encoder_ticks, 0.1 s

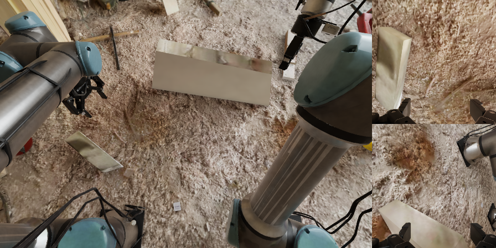R joints 72 -56 63 -56 -85 -75, 550 -293 205, -60 30 -74, -59 47 66, 88. L joints 93 -84 111 -101 -103 114, 416 368 142, -25 -24 -94, 92 -35 -16, 88. Camera 95 31 764, 39 2 -92, 3 -100 -1
2862,1416,2768,1408,1083,1195,88,3101,1092,3310,897,874,3344,88

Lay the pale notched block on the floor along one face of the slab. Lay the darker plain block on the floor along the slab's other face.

2862,1416,2768,1408,1083,1195,88,3157,966,3524,766,895,3517,88
